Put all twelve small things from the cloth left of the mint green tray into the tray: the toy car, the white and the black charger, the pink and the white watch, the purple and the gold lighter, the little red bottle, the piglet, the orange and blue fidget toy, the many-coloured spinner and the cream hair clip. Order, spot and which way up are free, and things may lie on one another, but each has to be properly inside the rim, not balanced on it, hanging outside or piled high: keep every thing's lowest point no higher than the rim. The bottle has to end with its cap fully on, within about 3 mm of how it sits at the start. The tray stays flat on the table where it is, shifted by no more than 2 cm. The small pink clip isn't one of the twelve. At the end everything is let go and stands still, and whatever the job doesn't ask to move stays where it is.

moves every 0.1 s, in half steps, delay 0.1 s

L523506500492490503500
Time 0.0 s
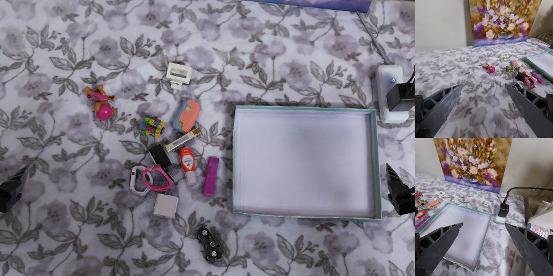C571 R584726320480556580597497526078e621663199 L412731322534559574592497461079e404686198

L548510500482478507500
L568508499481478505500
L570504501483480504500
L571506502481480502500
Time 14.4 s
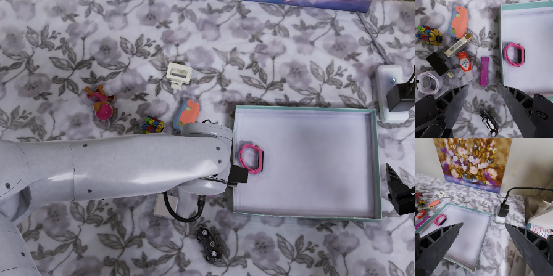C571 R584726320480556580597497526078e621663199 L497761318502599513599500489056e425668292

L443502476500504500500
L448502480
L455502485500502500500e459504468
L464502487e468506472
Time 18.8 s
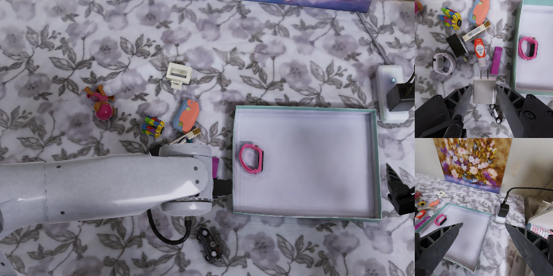C571 R584726320480556580597497526078e621663199 L492759311499599514600501505041e419672287

L569500504499476498490
L567500503500476500490e567502533
L567500503502476499490e569496532
L563500509503476500490
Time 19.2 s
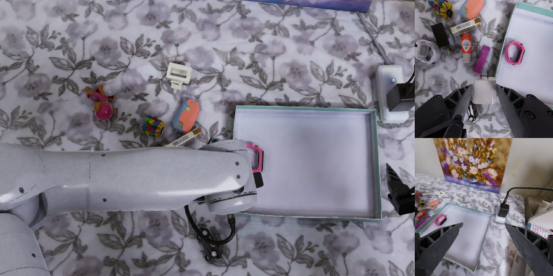C571 R584726320480556580597497526078e621663199 L505759311497599513597500524041e432675293

L562500504500476500490
L567500503499474498490
L567500503500474500490e572496517
L565500502500476500490e574492515
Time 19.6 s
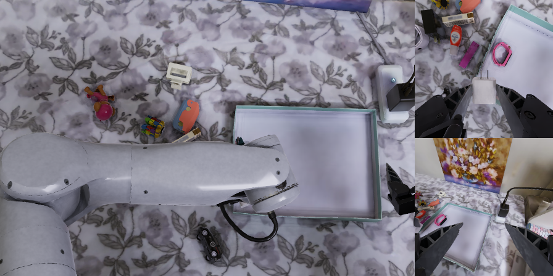C571 R584726320480556580597497526078e621663199 L518759312494599512591500542041e445677297

L563498509503476500490
L563500506500474500490
L565504502500474500490
L564508503500474500490
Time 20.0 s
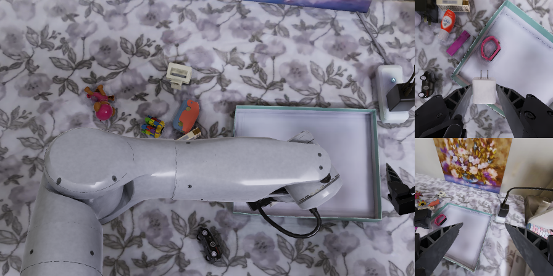C571 R584726320480556580597497526078e621663199 L531759313492599511581500559041e459677298

L538506500499486498490
L522520498499494498490
L516534500500494500490
L516536498500494500490
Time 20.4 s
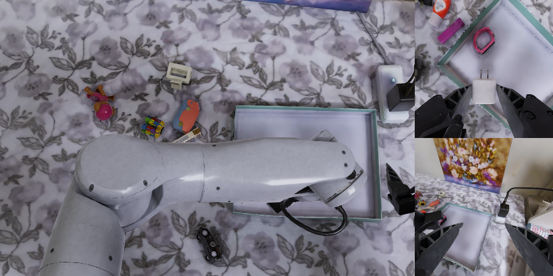C571 R584726320480556580597497526078e621663199 L538762313491599510575500566041e467679297

L507520499
L500516500
L500518503
L500520500
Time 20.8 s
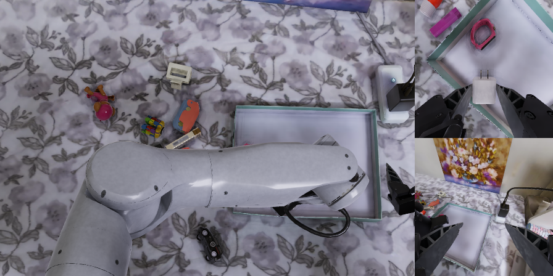C571 R584726320480556580597497526078e621663199 L539767313491599510574500568041e470682295

L500518500
L500516500
L500514500
L500512500
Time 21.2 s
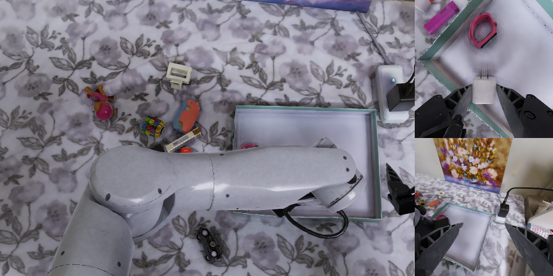C571 R584726320480556580597497526078e621663199 L539770313491599510573500568041e470684294

L500512500
L500510500
L500506500500500500514
L500502500500500500510
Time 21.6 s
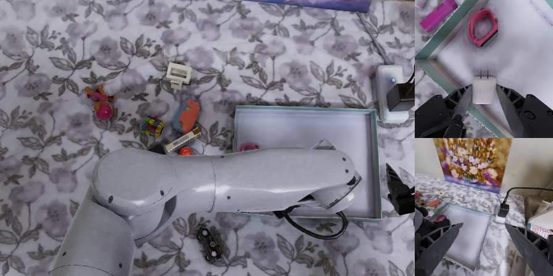C571 R584726320480556580597497526078e621663199 L540772313491599510573500568042e471685293

L500500500501500502508
hold
hold
hold
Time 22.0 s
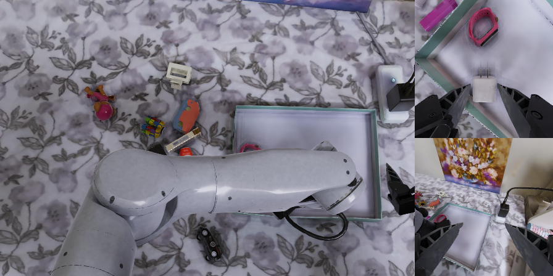C571 R584726320480556580597497526078e621663199 L540772313491599510574500568050e471684294

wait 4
L496458498500502500500
L491414495500506500500
L476430489500510497494
L457468478500512497494
L444494468498512501500
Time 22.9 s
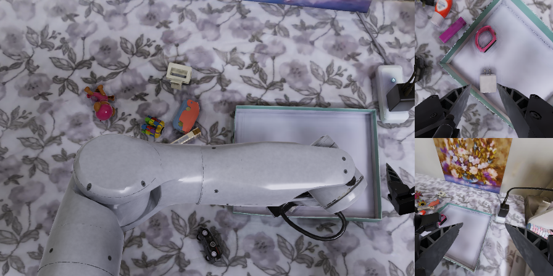C571 R584726320480556580597497526078e621663199 L536761311491599511577500564047e465679297

L445500470500512500500
L445502470500512500500
L444504468500512500500
L447504468500512500500e447480501
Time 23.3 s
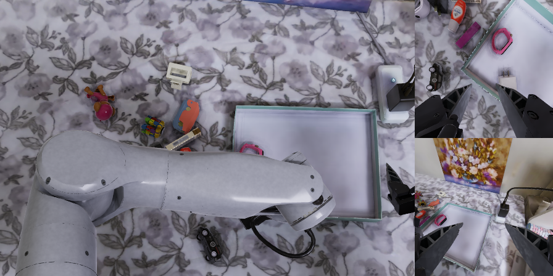C571 R584726320480556580597497526078e621663199 L525761305492599512582500557045e453677298

L445504467500512500500e449478500
L444502471500512500500
L444504468500512500500
L467504481500508500500
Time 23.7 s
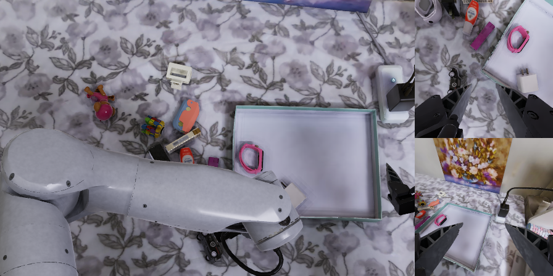C571 R584726320480556580597497526078e621663199 L514761298493599513587500550045e443675297

L472504481497508500500
L469504481499508498500
L467506481500506500500
L482504487e488486502
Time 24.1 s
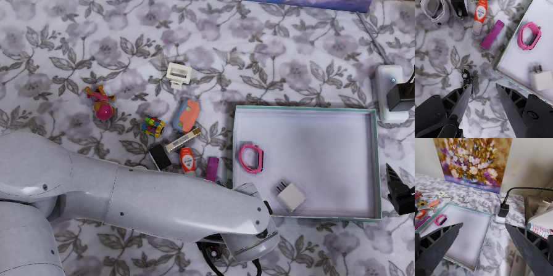C571 R584726320480556580597497526078e621663199 L507762295494599512589500545045e437674296

L486504488500504500500e491484502
L483502491500506500500
L484504490
L487502493
